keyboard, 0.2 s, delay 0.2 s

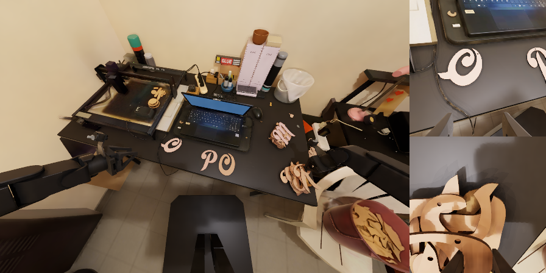R 504 573 162, -9 100 -1, 98 9 19, 21. L -284 441 183, 53 58 61, 83 -23 -50, 38. Base. Camera 644, 1 86 50, 100 -1 0

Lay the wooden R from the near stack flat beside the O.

R> a27 f2 w4 e4 l2 x11
